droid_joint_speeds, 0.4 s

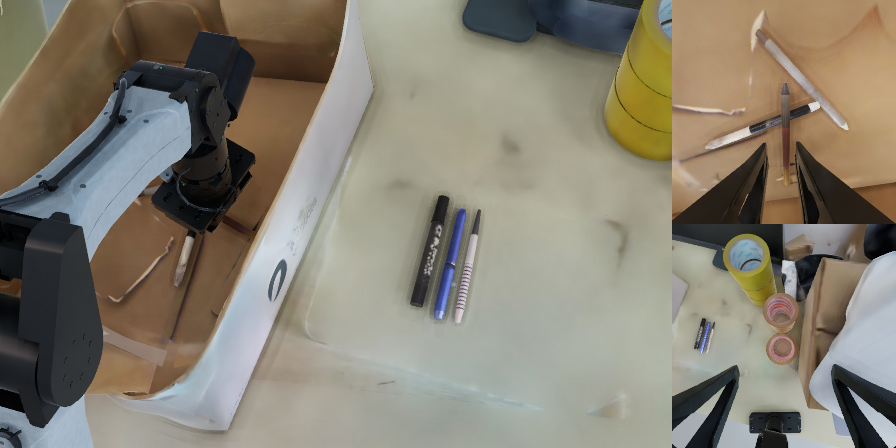R joints -13 76 99 -84 -7 -11, 274 -352 310, 50 1 -87, 0 -100 -1, 98. L joints -13 118 89 -60 -10 -74, 388 252 40, 5 16 -99, 88 -47 -4, 31. Camera 0 -1 855, 41 12 -90, 5 -99 -11

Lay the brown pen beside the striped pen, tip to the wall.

[0.00, 0.00, 0.00, 0.00, 0.00, 0.00, 0.00, -0.03, 0.01, -0.11, 0.13, 0.00, -0.02, 0.68]
